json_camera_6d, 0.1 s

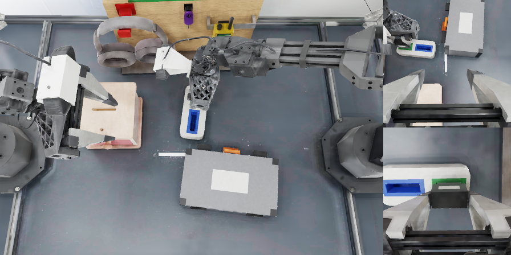R 13 -97 796, -15 28 95, 11 -95 29, 46. L -147 -12 517, 70 21 69, -1 96 -29, 60. Camera 792, 1 -30 -96
{"right": {"position": [0.013, -0.097, 0.796], "rotation": [-0.983, -0.146, -0.111, 0.107, -0.950, 0.295], "gripper": 0.046}, "left": {"position": [-0.147, -0.012, 0.517], "rotation": [0.718, -0.197, -0.668, -0.006, 0.958, -0.288], "gripper": 0.060}}

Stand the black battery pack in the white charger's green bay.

{"right": {"position": [0.013, -0.094, 0.800], "rotation": [-0.982, -0.146, -0.117, 0.107, -0.950, 0.293], "gripper": 0.030}, "left": {"position": [-0.147, -0.012, 0.517], "rotation": [0.718, -0.195, -0.668, -0.007, 0.958, -0.287], "gripper": 0.060}}
